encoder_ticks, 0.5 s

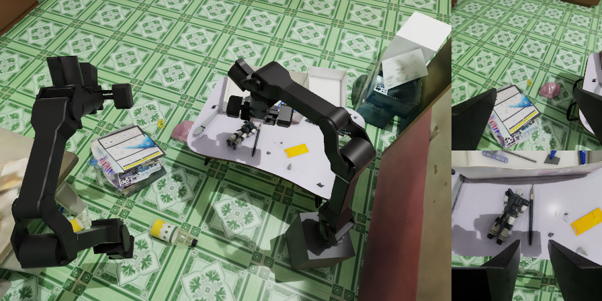R joints 35 104 94 -72 12 52, 324 -125 162, 24 -8 -97, -30 -95 0, 30. L joints 0 70 73 -43 1 0, 357 306 289, 77 -3 -64, -3 -100 1, 86. Camera -177 6 873, 49 -3 -87, -7 -100 -1
2448,3229,3121,1233,2181,2636,30,2046,2847,2882,1560,2062,2053,86

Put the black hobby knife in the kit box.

2451,3224,3119,1228,2184,2655,30,2046,2847,2882,1560,2062,2053,86
